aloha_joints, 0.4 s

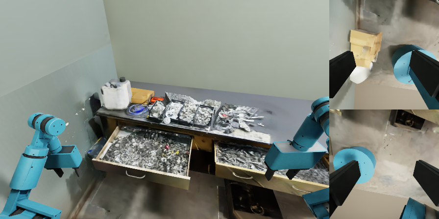R joints 148 -70 59 112 71 -142 -115, 376 -416 182, -1 -1 -100, 4 -100 1, 72. L joints -117 -88 105 -108 -14 134 -24, 458 419 71, -2 -1 -100, 2 -100 1, 72. Torso joints 208. Base. Camera 54 -2 706, 81 0 -58, 0 -100 0
[-2.049, -1.533, 1.838, -1.887, -0.242, 2.346, -0.413, 1.00, 2.586, -1.226, 1.037, 1.962, 1.232, -2.479, -2.012, 1.00, 0.208, 0.000, 0.000, 0.000]

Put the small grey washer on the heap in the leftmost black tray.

[-2.049, -1.533, 1.838, -1.887, -0.242, 2.346, -0.413, 1.00, 2.586, -1.227, 1.037, 1.962, 1.232, -2.479, -2.012, 1.00, 0.208, 0.020, -0.001, -0.033]
